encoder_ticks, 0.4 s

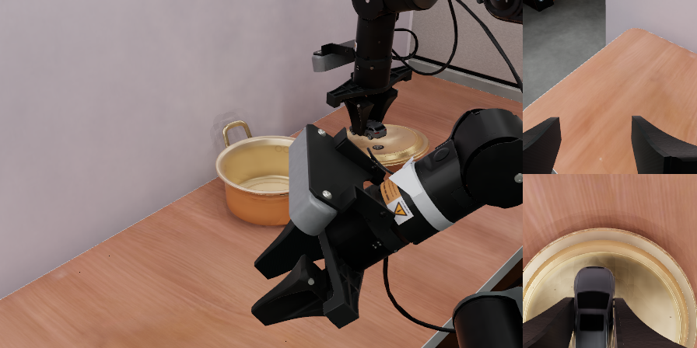R joints -11 121 -94 -1 64 2, 423 -234 62, 5 -2 -100, -19 -98 1, 29. L joints 37 31 -28 1 41 -2, 155 292 201, 59 52 -62, 66 -75 0, 55. Camera -174 643 615, 59 -61 -53, -73 -68 -2
1919,3419,980,2041,2780,2067,29,2468,2402,1727,2063,2515,2024,55

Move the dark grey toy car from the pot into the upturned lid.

1918,3430,997,2037,2758,2068,0,2468,2402,1727,2063,2515,2024,55
